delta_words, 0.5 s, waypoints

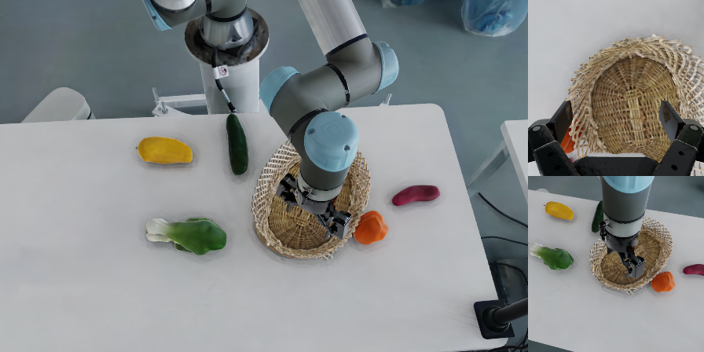R 100 862 340, -1 100 -4, -79 1 61, 89. Camera 981, 1 89 46, 100 -1 0

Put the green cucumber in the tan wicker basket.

R left 113 down 23 away 172 tipaway 2 ccw 34
